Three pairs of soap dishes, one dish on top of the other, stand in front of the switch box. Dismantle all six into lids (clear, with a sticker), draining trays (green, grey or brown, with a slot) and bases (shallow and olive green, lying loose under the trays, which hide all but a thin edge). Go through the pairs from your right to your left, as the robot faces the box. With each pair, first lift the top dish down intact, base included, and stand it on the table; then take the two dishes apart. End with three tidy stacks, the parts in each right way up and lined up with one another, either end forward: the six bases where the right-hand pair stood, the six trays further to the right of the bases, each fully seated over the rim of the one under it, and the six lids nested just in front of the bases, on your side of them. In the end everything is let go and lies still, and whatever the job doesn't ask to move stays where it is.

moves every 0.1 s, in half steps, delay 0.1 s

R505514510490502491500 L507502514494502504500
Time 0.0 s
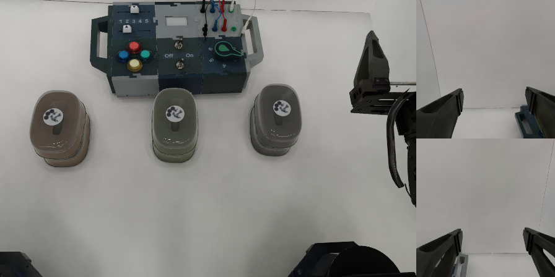C566 R570590332496496600600499504066 L422592322494496600600502507067

R509528520483504485500 L515504529486506505500
R516542531473506477500 L528502547480510509500
R518542535469506472500 L537500560475514511500
R522552537462502468494 L550506571471518515493
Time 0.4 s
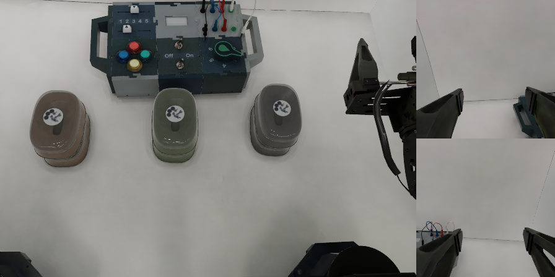C566 R572600336498513599599485504066 L426595329499508600600508501067

R522558539458500468494 L560510577469522516494
R522568537454494464493 L576520580467526518493
R518574533450488463500 L588526583467530520500
R515580529448480465494 L606536582465536522494
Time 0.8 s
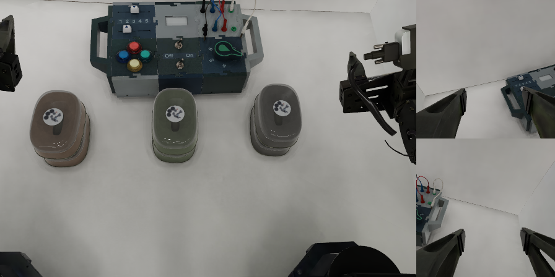C566 R575615342501543590592465516059 L439601342512531594597517483058

R511582525446474469495 L618542578465542524500
R507580518447470479493 L635550569465546520494
R499580512447464483495 L645554562465548516495
R494576506451458487500 L658564544467552516500
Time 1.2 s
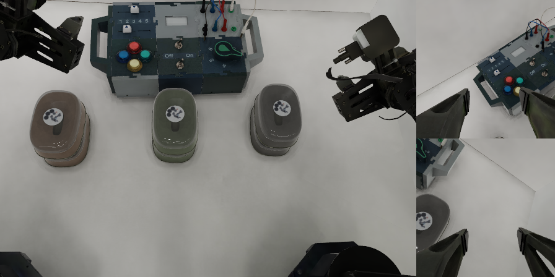C566 R576633345495573568577459549051 L461614355529556577584524451051

R490572501454454494500 L663570532469556516500
R484564499458448500500 L667574517471558515500
R482558497462448506500 L668578503473560513500
R480548497469448512500 L663576486475560511500
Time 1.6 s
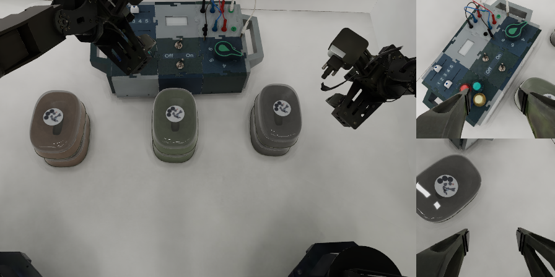C566 R573648343480590539554477581051 L490632358544575549557519420051

R476542497475448519500 L660574474478560507500
R476532499481452523500 L646568464482556503500
R478524499487456525500 L639562455484554501500
R480514501491460526500 L621554450486548499500
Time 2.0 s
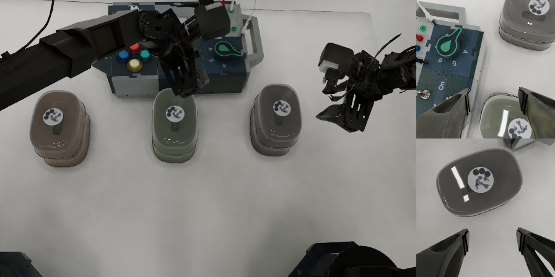C566 R569658341460591514525496597051 L515651351552584519524507403051

R482508503495466526500 L609544450488544497500
R484492503499472524500 L588520457490538495500
R488476505501478520500 L574498462492532494500
R492474508503488514500 L547478480498518494500
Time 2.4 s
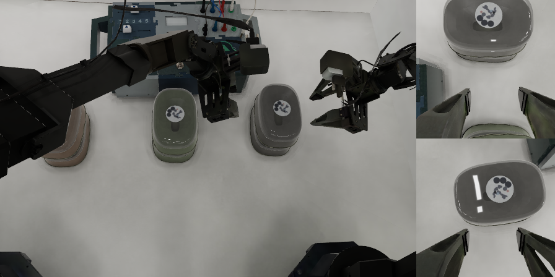C566 R566660340447585501506502600051 L530662341552585497499497400051

R496478506504494506500 L526468497502508494500
R500480508 L514462507504502492500
R500482508 L510462509506500492500
R500482508 L510460509506500492500
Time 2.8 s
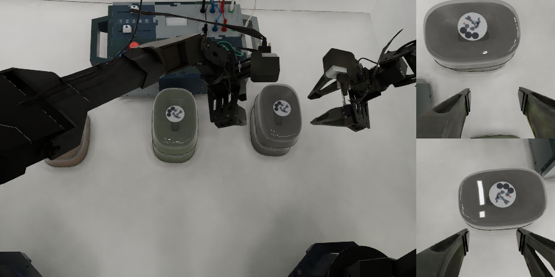C566 R566660340445583499503503600051 L532663340552585494496496400051

R500482508 L510462509506500494500
R500484506 L508464508504500494500
R500486504 L506466506504500494500
R502488506 L504476504
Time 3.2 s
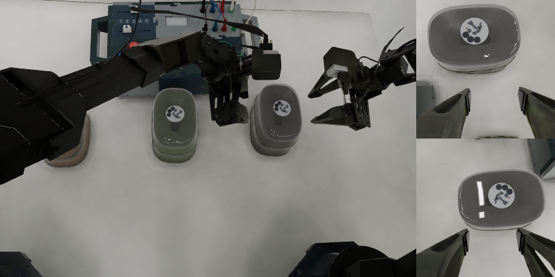C566 R566658340444583500503502600051 L533660340554584495496497400051

R502494504 L502486504
L500494502
hold
hold
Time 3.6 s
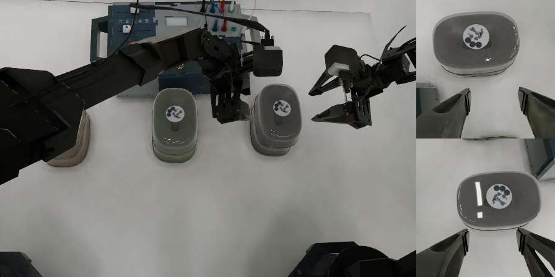C566 R566658341444583501503501600051 L533658341555584496496498400051

hold
hold
R505520514499494512500 L521516515499492512500
R509540528501486524500 L542528532501486524500
R509584522497490520500 L537584520499490522500
